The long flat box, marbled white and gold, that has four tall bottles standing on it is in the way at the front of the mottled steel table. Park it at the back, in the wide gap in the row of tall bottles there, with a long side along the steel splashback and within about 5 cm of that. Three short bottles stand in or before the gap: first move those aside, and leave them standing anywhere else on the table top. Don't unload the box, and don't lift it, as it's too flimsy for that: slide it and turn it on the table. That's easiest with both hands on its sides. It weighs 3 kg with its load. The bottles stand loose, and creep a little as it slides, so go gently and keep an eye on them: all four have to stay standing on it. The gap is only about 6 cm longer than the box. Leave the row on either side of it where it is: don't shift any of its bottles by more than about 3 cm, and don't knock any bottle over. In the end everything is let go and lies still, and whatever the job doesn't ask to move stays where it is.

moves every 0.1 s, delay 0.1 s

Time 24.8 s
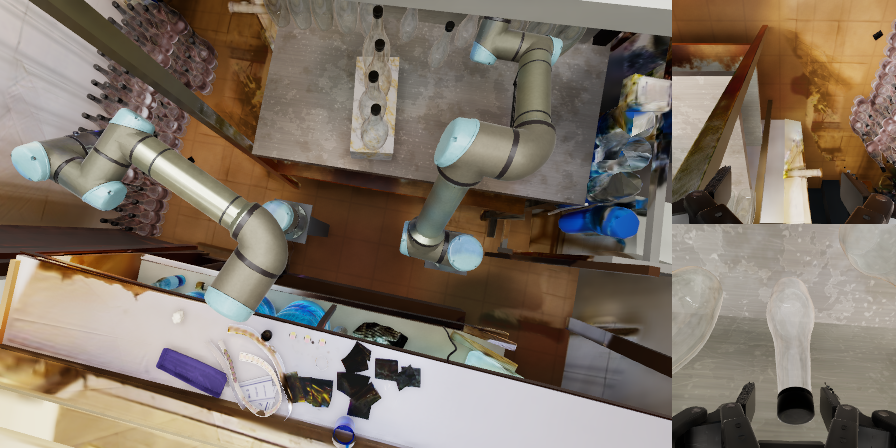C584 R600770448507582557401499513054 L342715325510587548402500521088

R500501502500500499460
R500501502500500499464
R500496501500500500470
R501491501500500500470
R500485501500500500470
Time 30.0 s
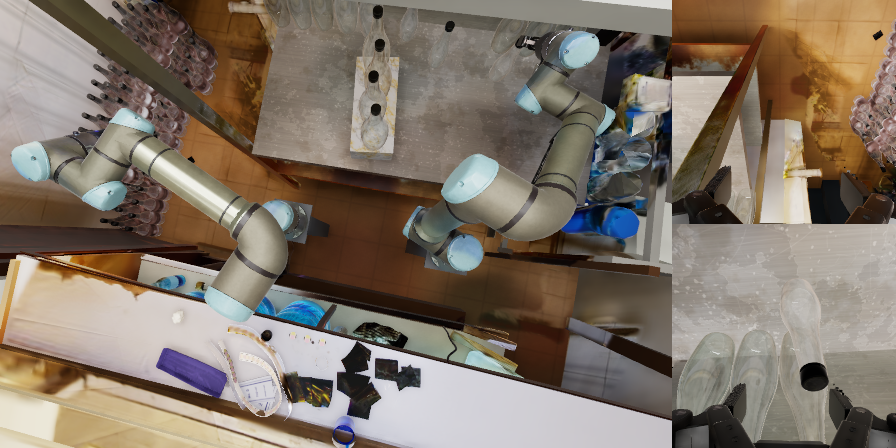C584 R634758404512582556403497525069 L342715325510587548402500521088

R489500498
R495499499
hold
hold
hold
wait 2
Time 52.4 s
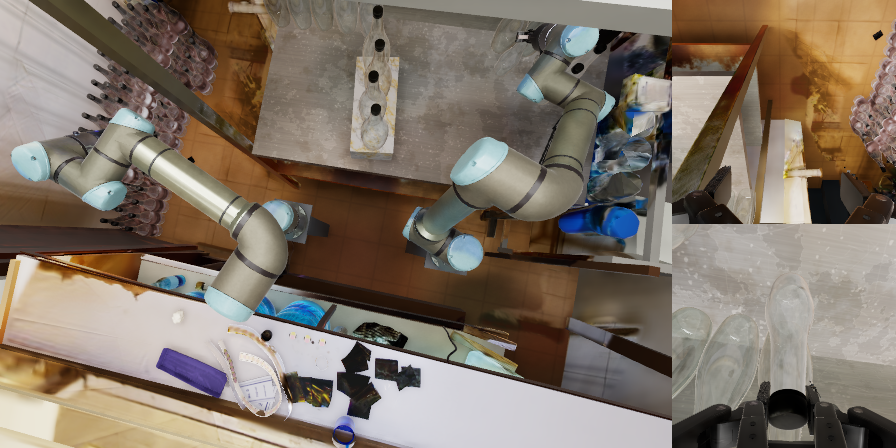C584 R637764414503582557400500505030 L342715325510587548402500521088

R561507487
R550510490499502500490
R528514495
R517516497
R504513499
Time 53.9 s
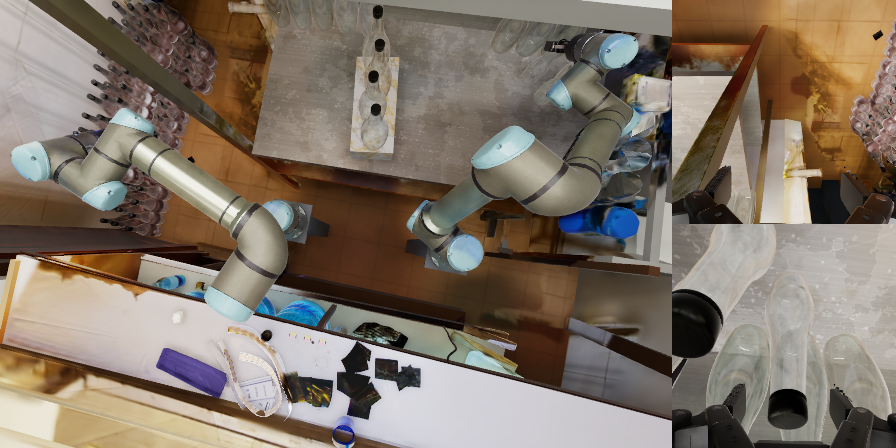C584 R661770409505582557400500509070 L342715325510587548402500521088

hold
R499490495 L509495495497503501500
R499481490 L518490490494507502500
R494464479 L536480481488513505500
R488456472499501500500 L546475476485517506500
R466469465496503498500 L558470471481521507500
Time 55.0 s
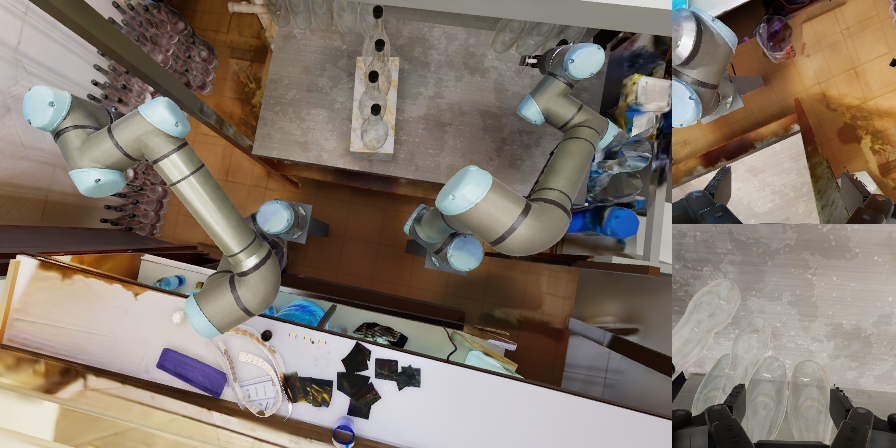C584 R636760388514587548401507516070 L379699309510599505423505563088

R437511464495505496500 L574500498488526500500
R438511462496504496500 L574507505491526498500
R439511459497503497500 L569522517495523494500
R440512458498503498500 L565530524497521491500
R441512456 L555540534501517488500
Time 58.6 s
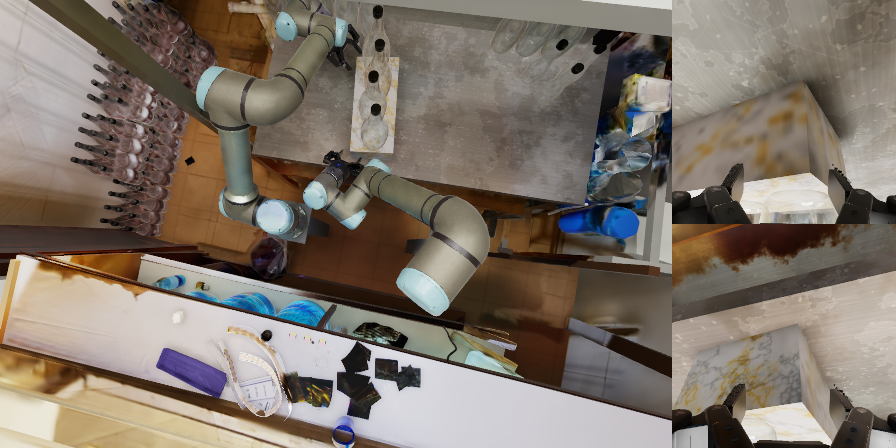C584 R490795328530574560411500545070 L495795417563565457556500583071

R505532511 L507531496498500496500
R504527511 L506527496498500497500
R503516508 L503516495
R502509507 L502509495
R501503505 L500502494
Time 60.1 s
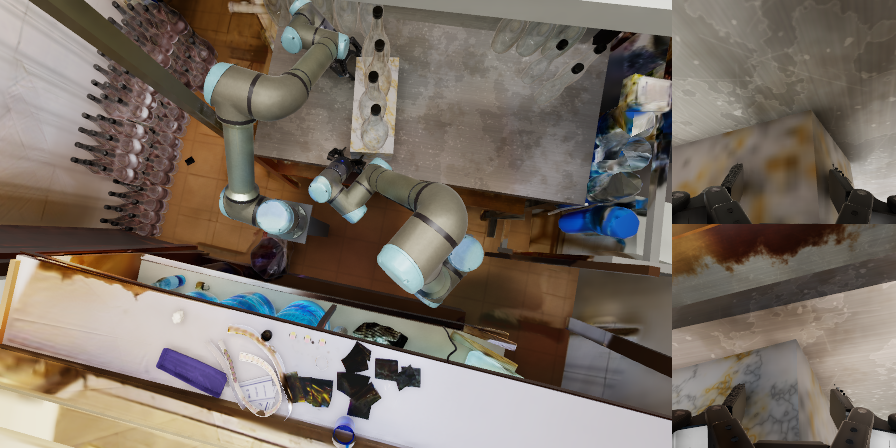C584 R491807334530574560410501545070 L498808415566561455556500583071

L500500507
L500500504
hold
hold
R500500500
R500500501 L499500499
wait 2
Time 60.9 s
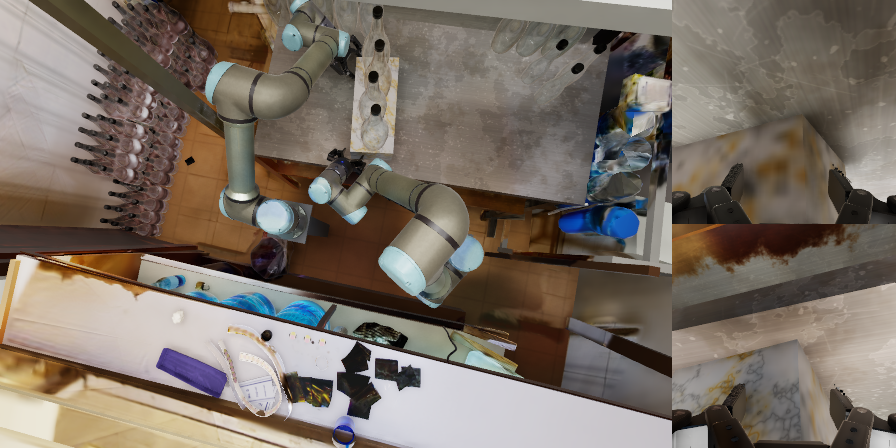C584 R491806333530574560410501545070 L498808416566560455556501583071

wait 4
R500501501
R500501502 L500500499
hold
hold
hold
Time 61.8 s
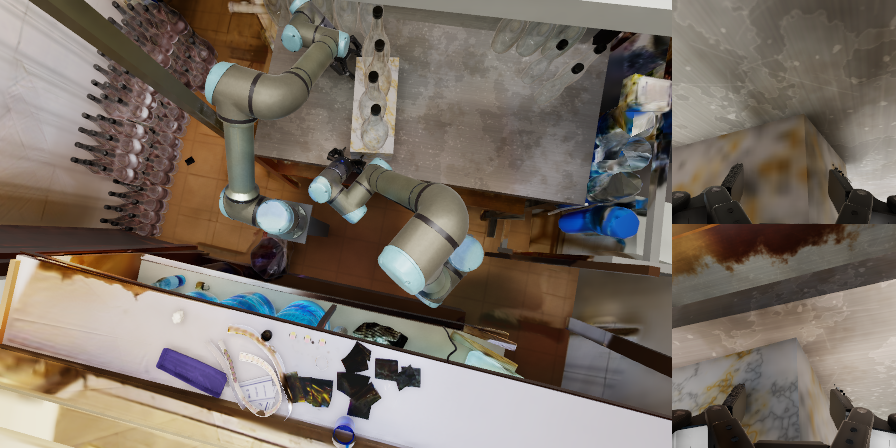C584 R491806334530574560411500545070 L498808416566560455556500583071

hold
R500500500 L500500498
R500500501 L500500498
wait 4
R503500501 L501500500501499500500
R505500501500498501500 L501500499
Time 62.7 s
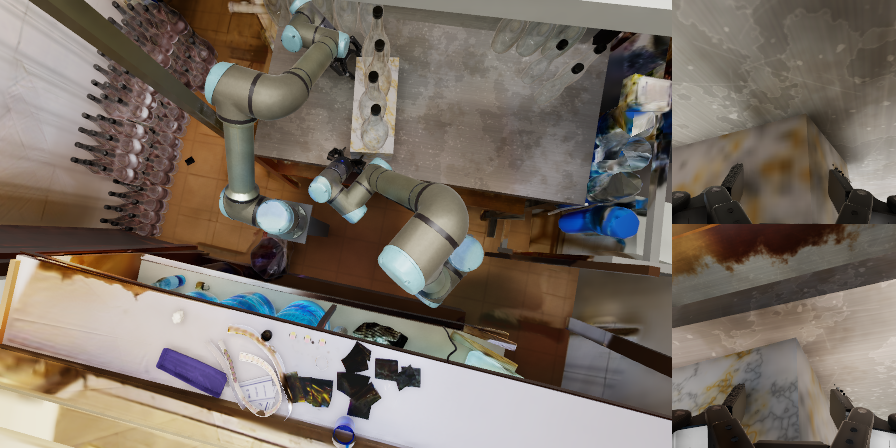C584 R491807334530574560410501545070 L498808416566560455556500583071

R510500502 L501500498500498499500
R512499502 L502500498500497499500
R515498502500499500500 L502500498500495500500
R516498502500498499500 L502500499500495500500
R514498502 L502500498499496500500
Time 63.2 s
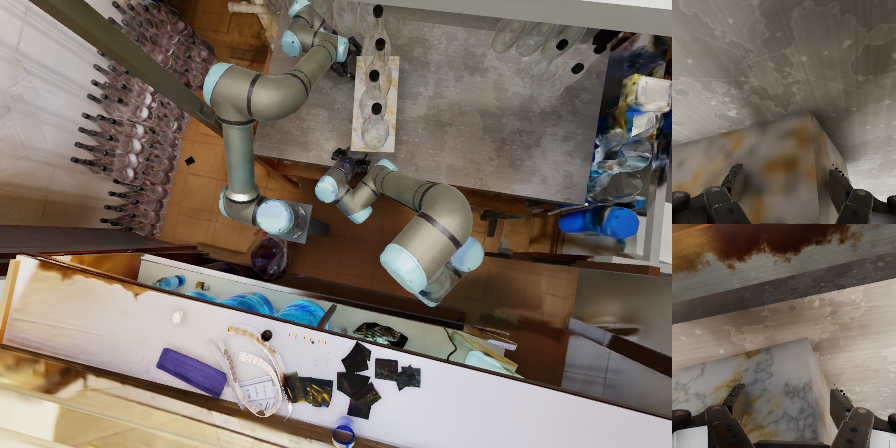C584 R496807335528575560409500542070 L498808415568560459552499585071

R514498503501498500500 L502500498500496500500
R515497503 L502500498500496500500
R518497504 L502500498500496500500
R522497506501498500500 L503500498499496500500
R525497507501497500500 L503501498500496500500
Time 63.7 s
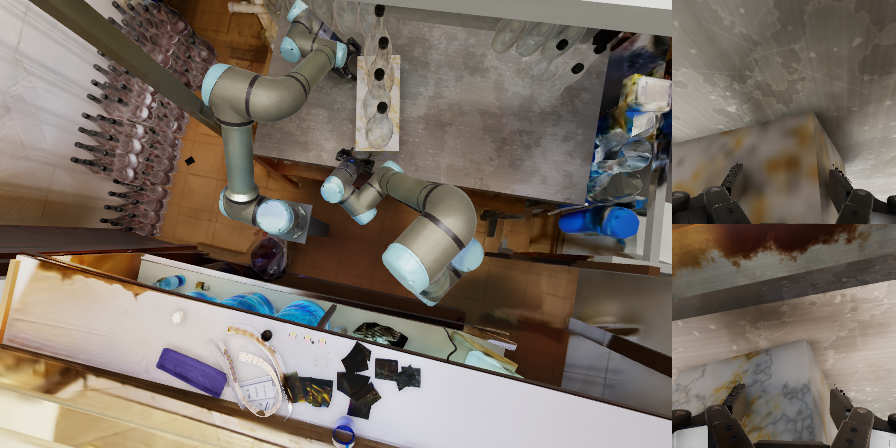C584 R499807334527575560409501540070 L499808415571560463547499588071

R528497508501497500500 L503501498500497500500
R516496507 L504501497500496500500
R530497509501497500500 L504501496500494500500
R500500500500500500500 L500500500500500500500
R500500500500500500500 L500500500
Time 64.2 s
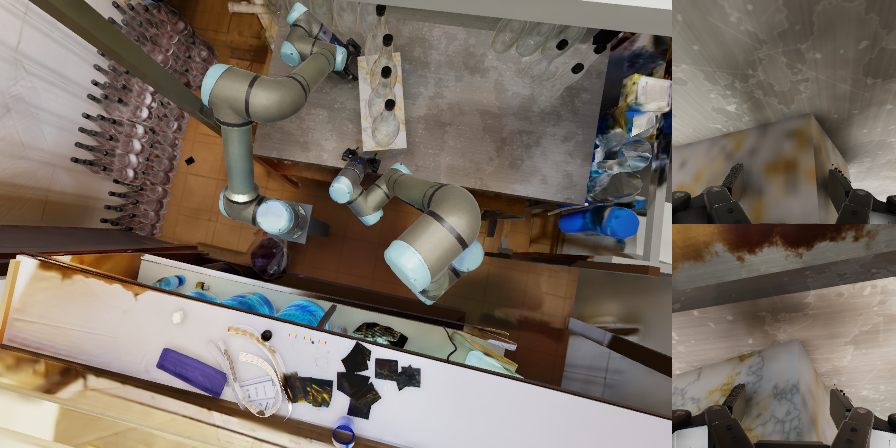C584 R506808335525575561407501537070 L500808415572561466542500591071

R486499492 L499502505
R501500494 L500504506
R502500495 L499504504
L499502501
hold
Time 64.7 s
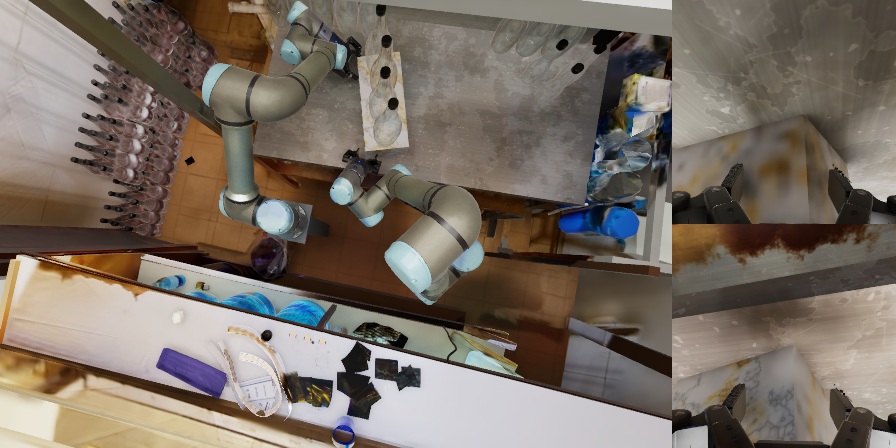C584 R505808334525575561407501538070 L500808416572560465544500590071

hold
hold
hold
hold
hold
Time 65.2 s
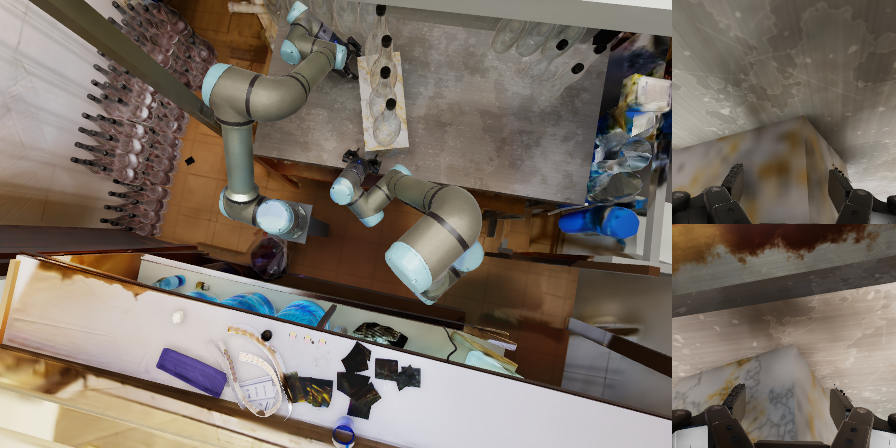C584 R505808334525575561407501538070 L499809416572560466544500590071

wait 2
R503500501 L500497497
R505499502501500500500 L500494494499499500500
R504499504 L501493493
R501500504 L502495495
R500501503 L502497497
L502497498
L502497499
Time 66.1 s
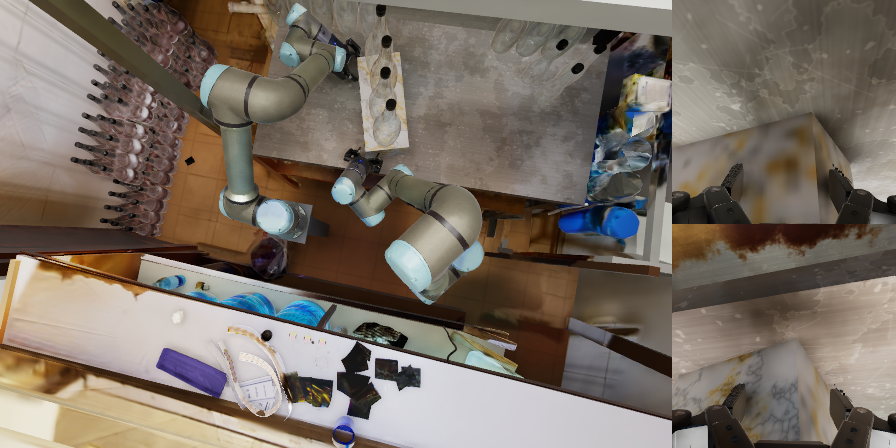C584 R506807335525574562407500538070 L499808414572560466542500591071

L502497499
L502497499
L502497499
L502497499
L502498499
L502498499
R500500501 L502497499
L502497499
L502497499
L502498499
L502498499
L502497499
L502497499
L502497499
R500500503 L502498496
R500500504 L502498496
R500500504 L502497496
R500499502 L503497497
R500499505 L503497498
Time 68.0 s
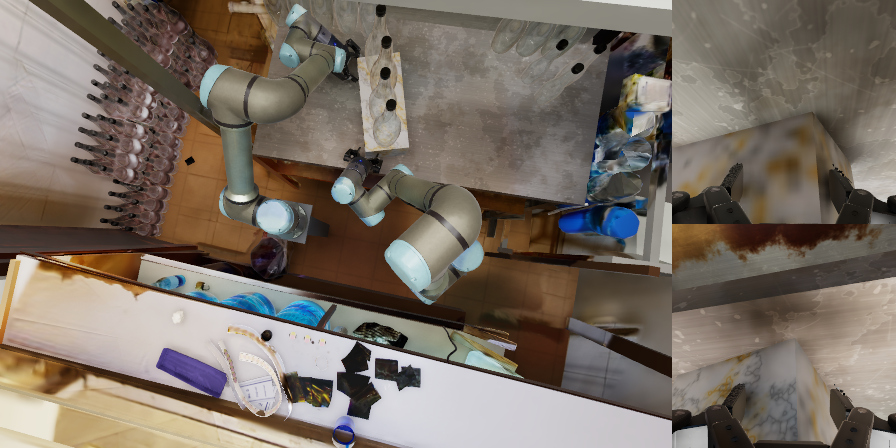C584 R506808335525575562407501537070 L499808414572560466542500591071

R500500500 L500500500
R500500500
hold
R501500502
R501499500 L501500501
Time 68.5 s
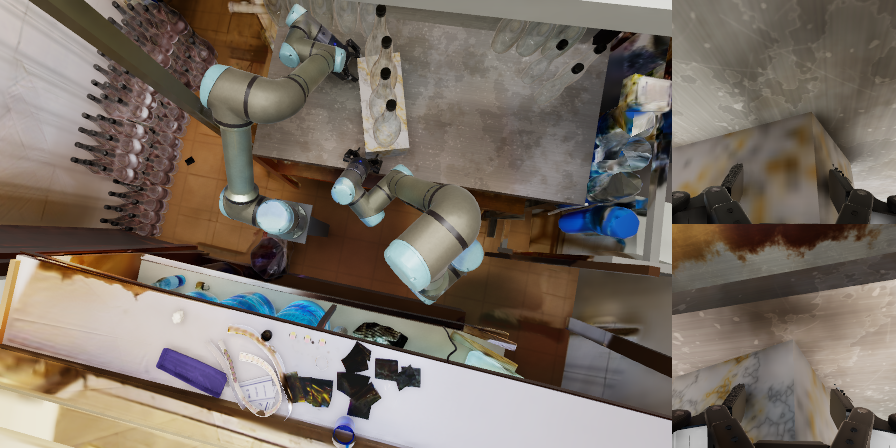C584 R505808334525574562407500537070 L499808414572560466543500590071

R501499499 L501500502
R500499498 L501500502
R500499498
R500499498
hold
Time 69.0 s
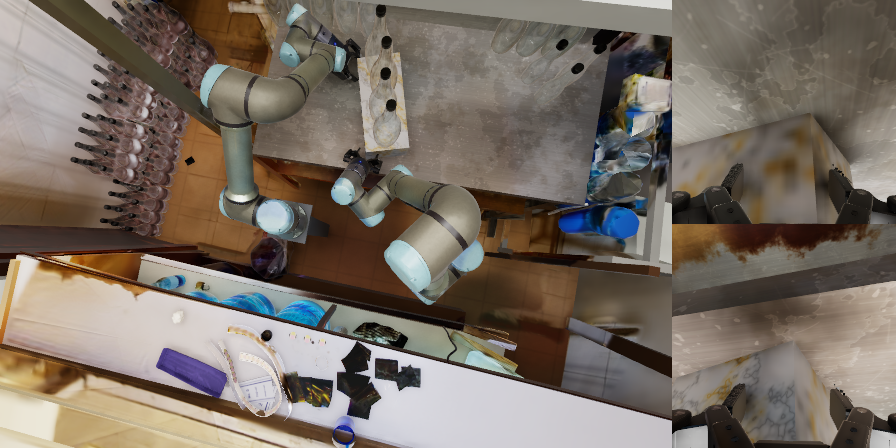C584 R505808334525574562407500538070 L499808414572560466543500590071

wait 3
R501499499499502500500
R502498499499505500500
R502498500500511500500
R502499502500515500500
R502500503500517500500
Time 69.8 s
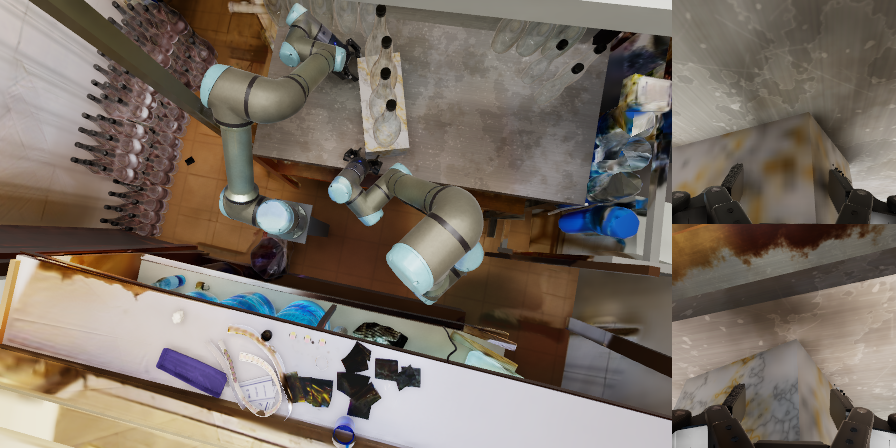C584 R506807334531575559411501546070 L499808414572560466543500590071

R503501504500517500500
R502501504500513500500
R502501505500510500500
R501501505500505500500 L500500499
R500501505
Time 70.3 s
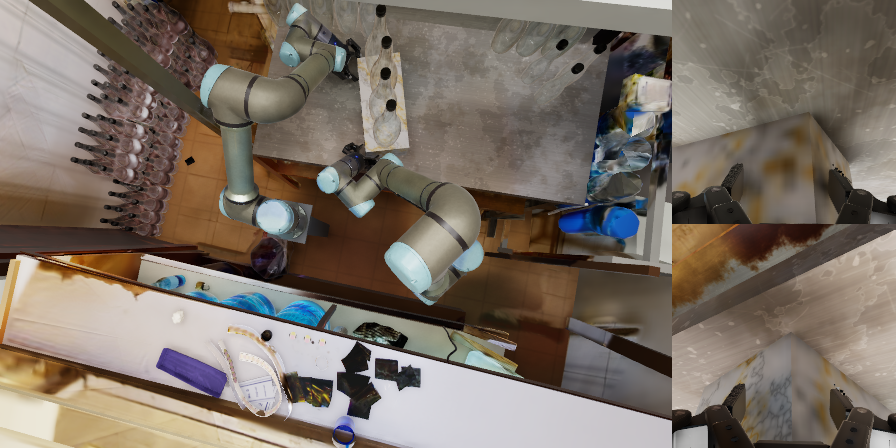C584 R507807335542575551423500564070 L499808414572560466543500590071

R500501504 L500500498
R500501504 L500500497
R500501502 L500499498
hold
hold
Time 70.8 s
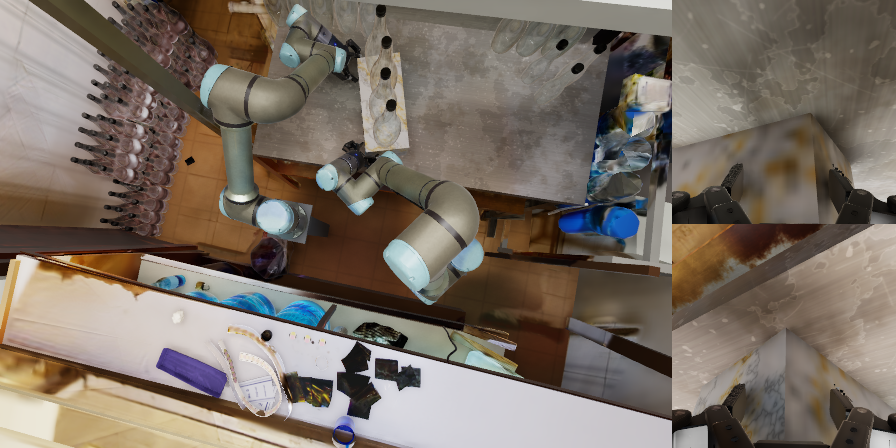C584 R507807337543575551424500564070 L499808414572560466543500590071

hold
hold
hold
hold
R500500501
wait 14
R501500503 L501499498
R502500503 L501499498500499500500
R504500503500499500500 L501499498
R506499503500498500500 L502499498500498500500
R508499503 L502499498500498500500
R511498504500497500500 L502499498500497500500
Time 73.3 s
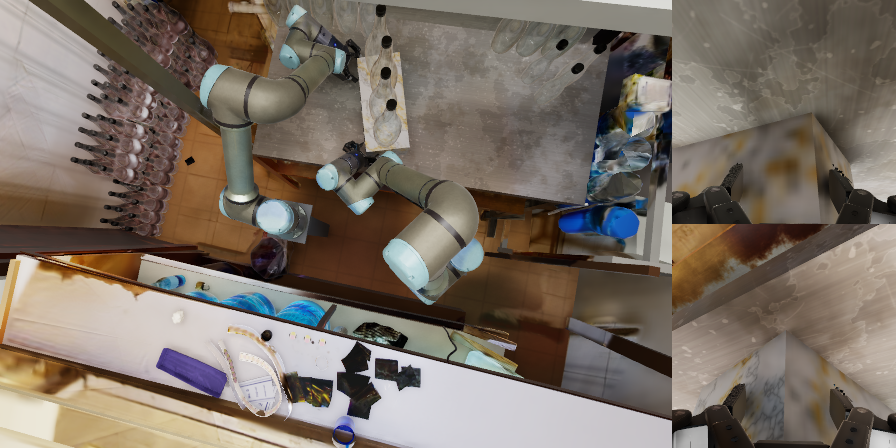C584 R507808337543575551423501564070 L499808414573561467541500591071

R514499505500496500500 L502499499
R515498507501495500500 L503498499499497500500
R519498508500495500500 L503498499
R508497505 L503499498499497500500
R517498508501496500500 L503499498
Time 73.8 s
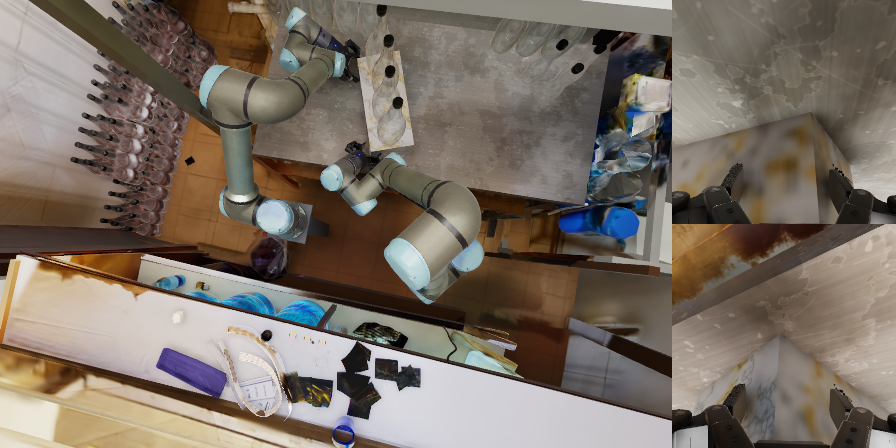C584 R511808337541575552421501561070 L500808414574561470537500593071

R508497505502498500500 L503499498500497500500
R509497504501497500500 L503499498
R509496504 L503499498500497500500
R509496503501497501500 L503499498
R508496504 L503499498499497499500
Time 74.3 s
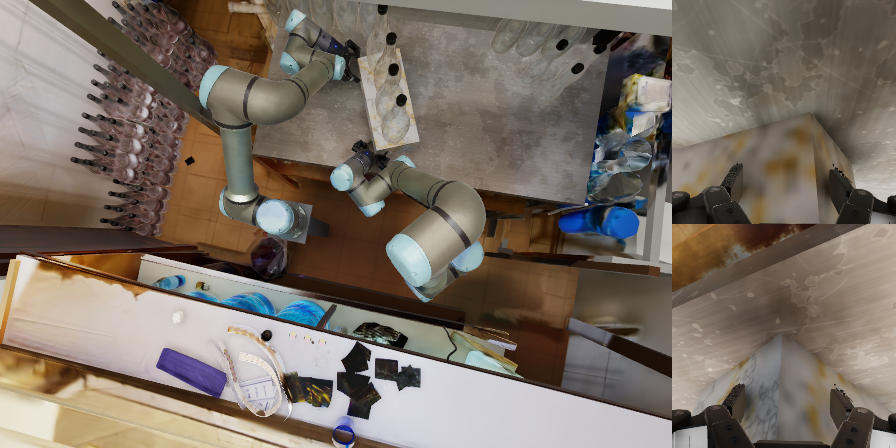C584 R516808339539575554418502557070 L501808414575561474533500594072

R508496504501497501500 L503499498
R508497504 L503499498499497499500
R512496506501497500500 L503499499
R514496506501496500500 L503500499500497500500
R508496504501497500500 L503500498
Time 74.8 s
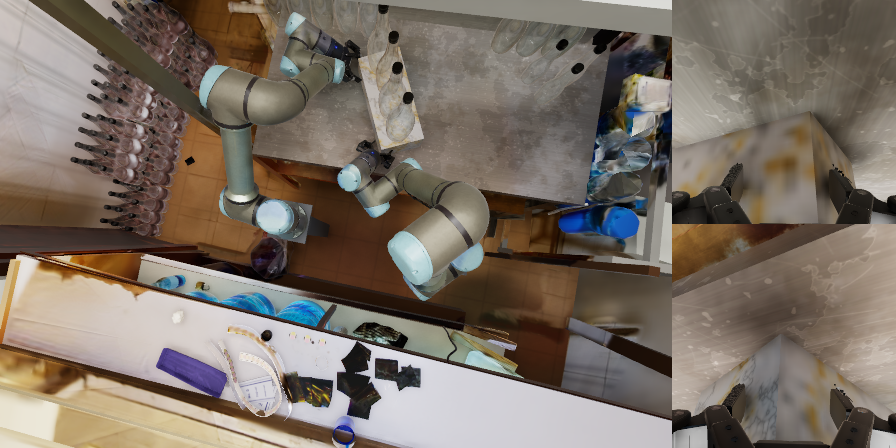C584 R520808339536575555416502554070 L501808414576560476530500596071

R508497504501498501500 L503500498500498500500
R508497504501498501500 L503499498499498500500
R508497503501498501500 L503499498499497500500
R509497503501497500500 L503499498
R509497504 L503499498500498500500
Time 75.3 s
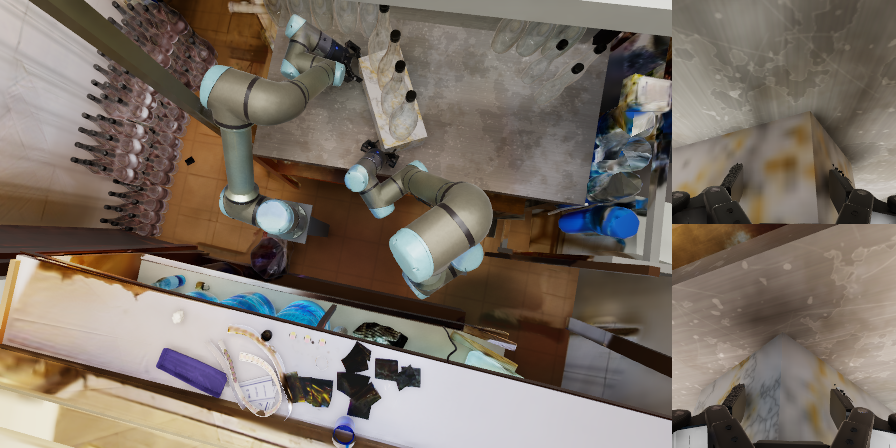C584 R523808340534575557413501550070 L502808415577561479526500597071

R509497504501497500500 L503499498500498500500
R508497504 L503499498500497500500
R508497503501497500500 L503499498
R508497504 L503499498500498500500
R508497504501497501500 L503499498500498499500
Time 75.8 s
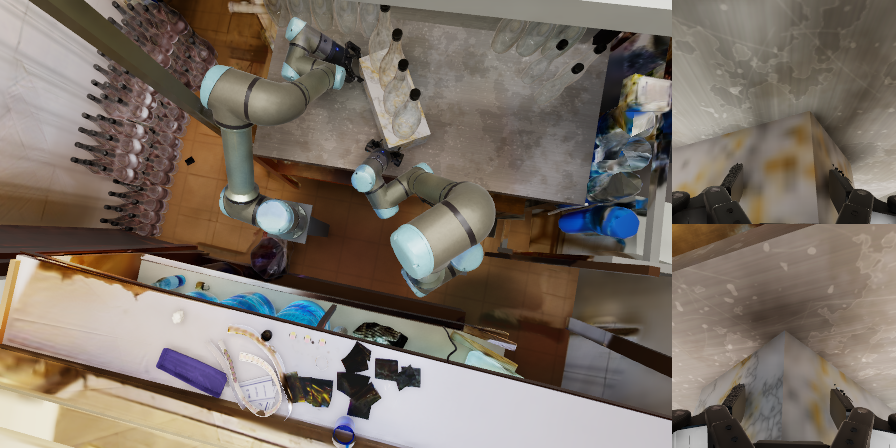C584 R527808341532575558412501547070 L503808415577561483522500598071

R508498504 L503499498499497499500
R508497503500497501500 L503499498499497499500
R508498503 L503499498
R509497503501497500500 L503500498500498500500
R508498504 L503500499
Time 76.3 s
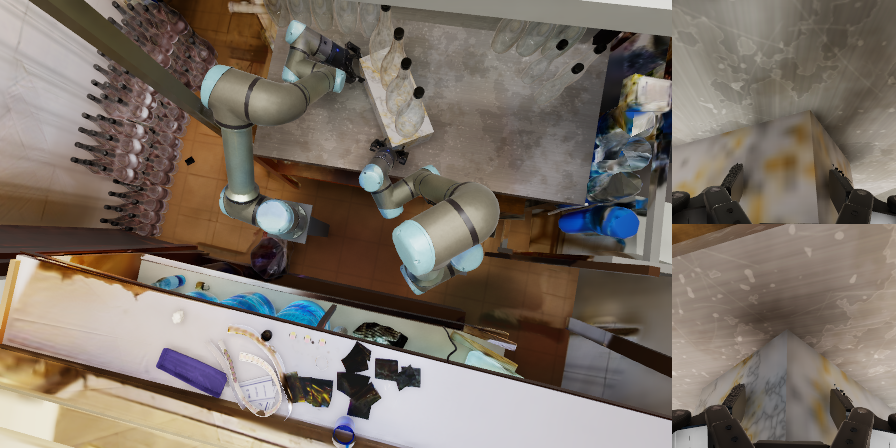C584 R531808342529575559410501543070 L504808415578560486518500598071

R509498504501497500500 L503500499500497500500
R508499504 L503500498
R509499503500497500500 L503500498500497500500
R508498503 L503500498
R509498505 L503500498
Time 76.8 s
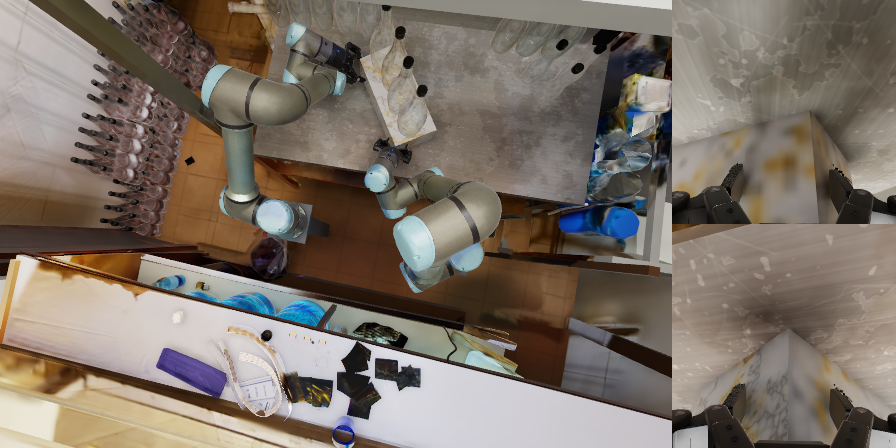C584 R534808343527575561408501540070 L504808415579561489514499599071

R504498503500499500500 L502499498499499500500
R510498506501498500500 L502499498
R505498503 L502499498499498500500
R505498503501498500500 L502500498
R504498503 L502500498500498499500
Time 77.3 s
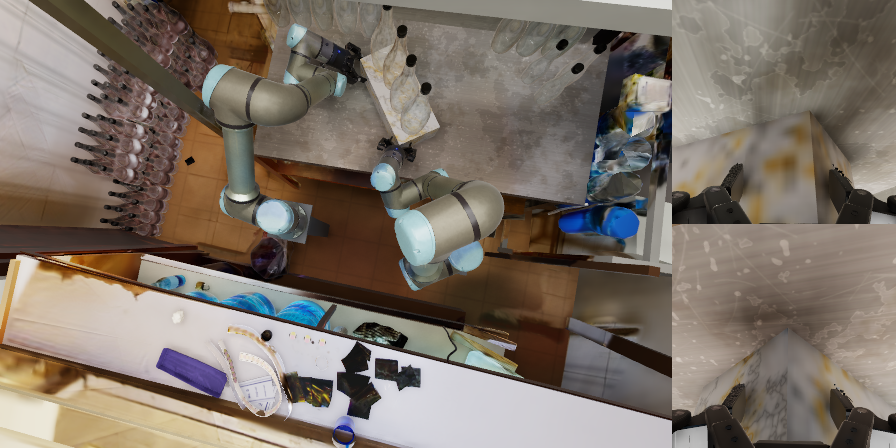C584 R537808344525575561407501537070 L505808415579561491512500599071

R504498503 L502500498
R504498503501499501500 L503499498
R504498502 L503499498
R503498502 L503500498499499500500
R502498502500499500500 L502500498
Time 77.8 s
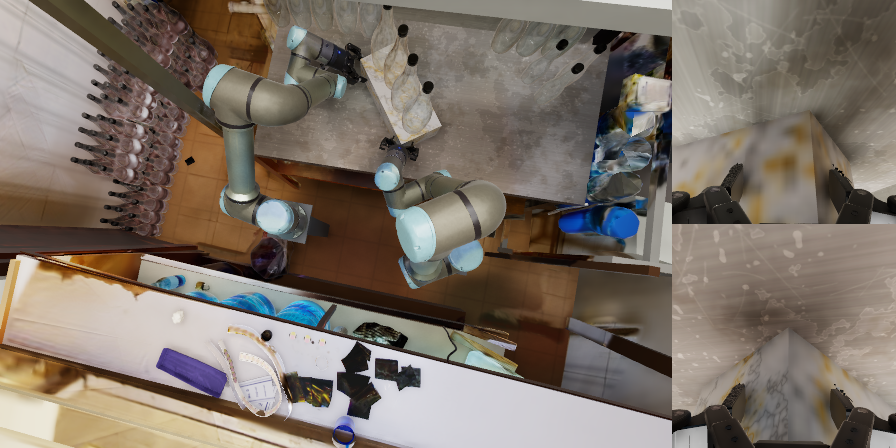C584 R538808345524575562407501535071 L505808415579560492510500599071

R503498502 L502500498
R503498502 L502500497
R503498502 L502500497500499500500
R503498502501499500500 L502500497
R503498502 L502500498
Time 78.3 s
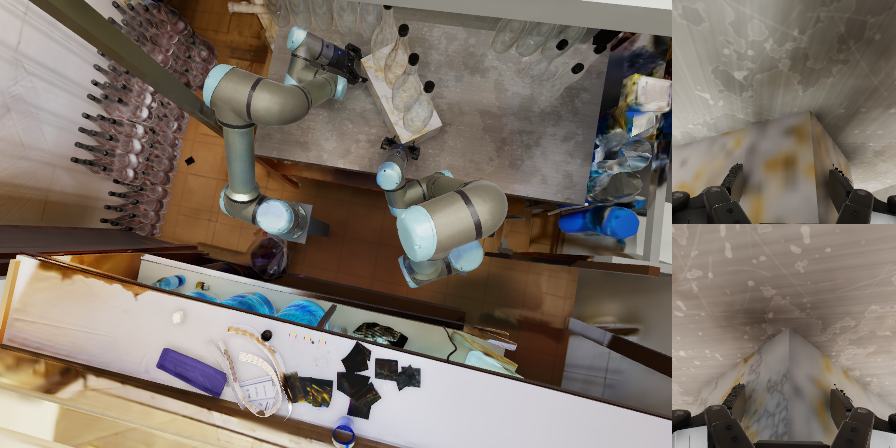C584 R539808345523575562406501534071 L506808415579561494508500600071

R503498502 L502499498
R502498502 L502499498
R503498502501499500500 L502499498499499500500
R503499502 L502499498
R502499502 L502499498
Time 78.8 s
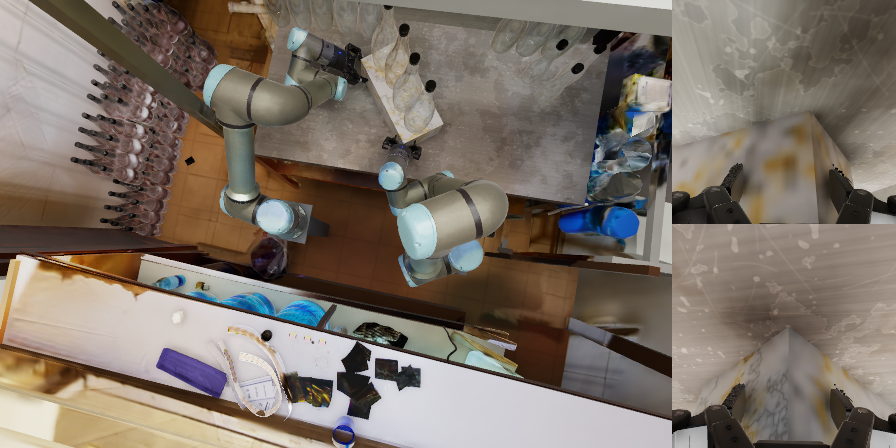C584 R541807346523575562406501533071 L506808415579561494507500600071

R501499502 L501500498
L501500498
L501499498
R500499501 L501499498
L501499498
L501500498
L501500498
L501499498
L501499498
L501499498
L501500498
L501500498
R501499501 L502499498
R502499502500499501500 L502499498500499500500
R504499503 L502499498
R505499503500498500500 L503499498500498499500
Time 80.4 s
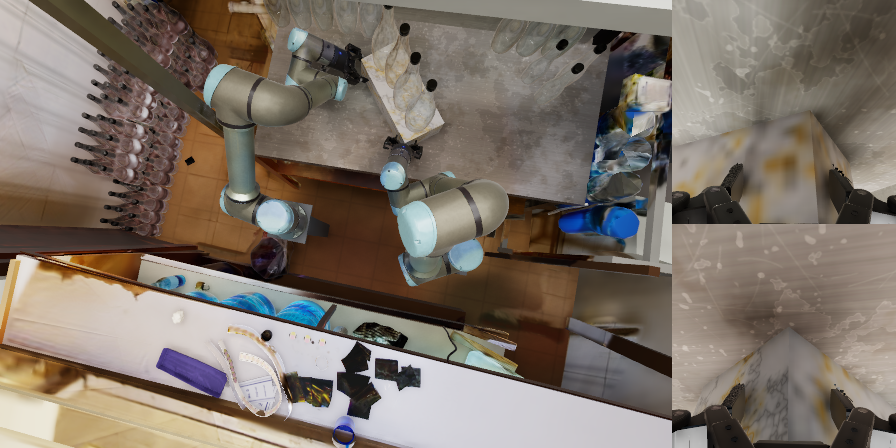C584 R541807346522575563405501533071 L506808415579561495506500600071

R509498507500497500500 L503499498
R510498508500496501500 L504499498500498499500
R507498506501497501500 L504500497500498500500
R510498508501496501500 L504500497500497500500
R512497510501496501500 L503500498
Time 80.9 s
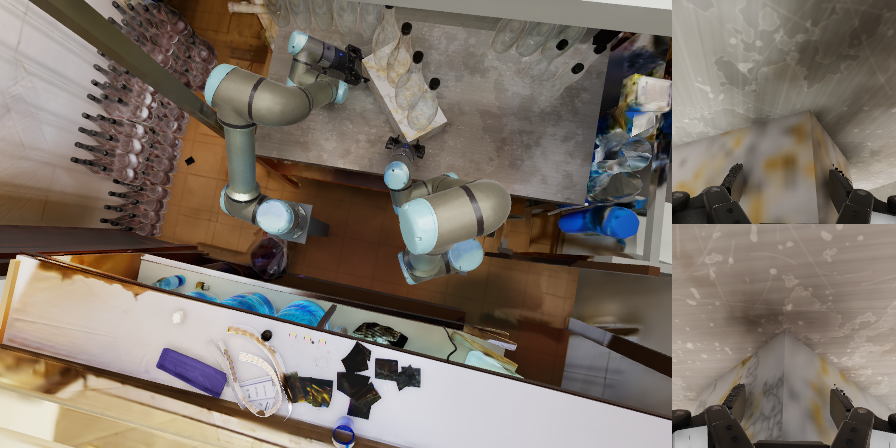C584 R544808347520575563404501529070 L507808415580561498502499600071

R507497506501497500500 L504500497499498500500
R508497506501497500500 L504500497499498500500
R508497505501497500500 L504500497499497500500
R507498505501497501500 L504499497
R508498506501497500500 L504499498499498500500
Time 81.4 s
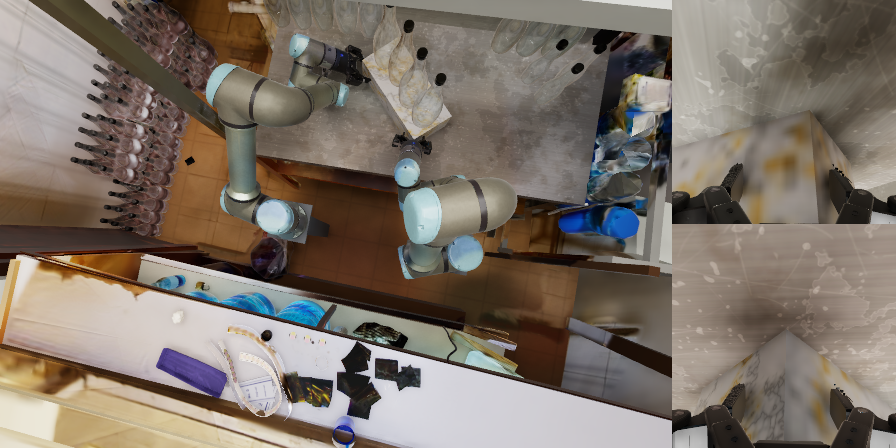C584 R548808349517575564403501525070 L508808415579561501498500600072

R508497506501497500500 L504499498500498499500
R508498506501497500500 L504499497500497499500
R508498506501497501500 L504499497500497499500
R508497506501497501500 L505500497
R508497506501497500500 L505500498499498500500
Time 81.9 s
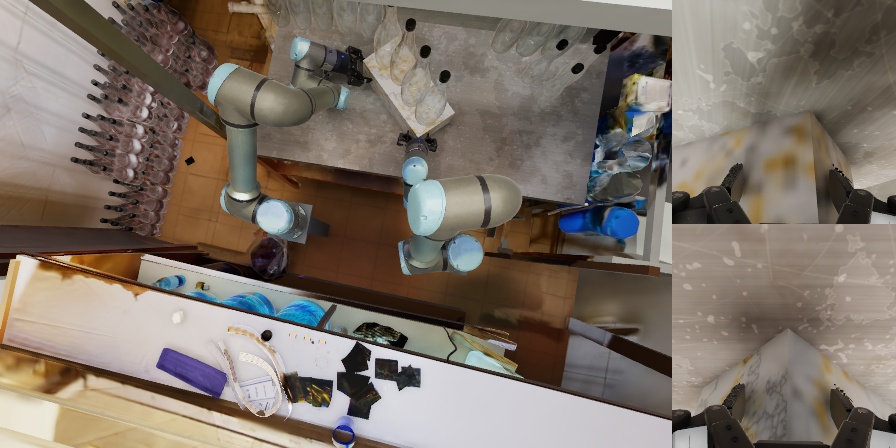C584 R552808351514575564402501521070 L509808415579560505493500600071

R511497509501495500500 L505500498500498500500
R513497511501495501500 L504500498500497500500
R506498507501496501500 L503500497500497500500
R507498507501497500500 L504499497499497500500
R507497507501496500500 L504500497
